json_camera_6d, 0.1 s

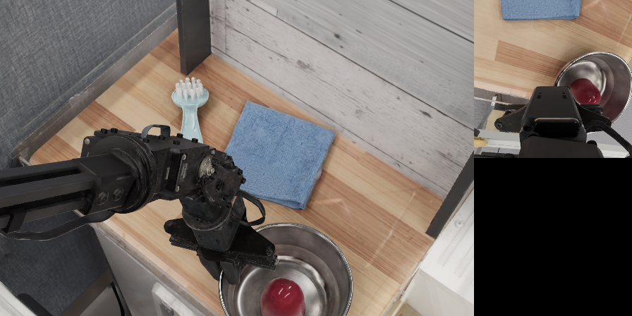R -8 99 583, 16 60 79, 93 18 -33, 6. Camera 591, 0 -53 -85
{"arm": {"position": [-0.008, 0.099, 0.583], "rotation": [0.342, -0.782, 0.521, 0.925, 0.184, -0.331], "gripper": 0.006}}

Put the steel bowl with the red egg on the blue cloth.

{"arm": {"position": [-0.005, 0.078, 0.569], "rotation": [0.319, -0.810, 0.492, 0.930, 0.166, -0.329], "gripper": 0.000}}
